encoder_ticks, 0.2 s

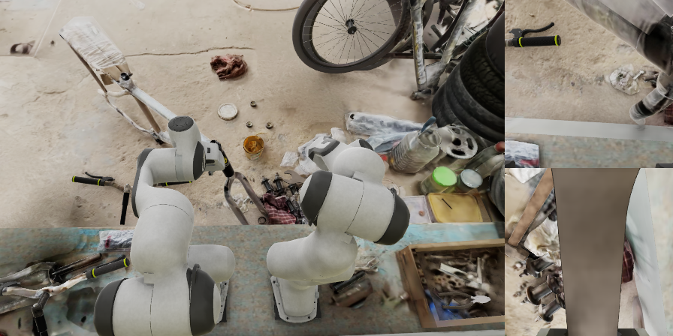R joints -5 -5 -20 -155 27 136 108, 348 -285 306, -1 39 -92, -94 30 14, 25. L joints 1 -38 1 -160 -1 120 45, 324 181 453, -2 -2 -100, 4 -100 2, 78. Camera -175 16 1390, 48 -3 -88, -3 -100 2
1995,1989,1820,284,2358,3599,3278,25,2057,1610,2054,232,2040,3414,2557,78

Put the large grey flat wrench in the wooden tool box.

1989,1990,1817,290,2357,3595,3268,0,2057,1610,2054,232,2040,3414,2557,78
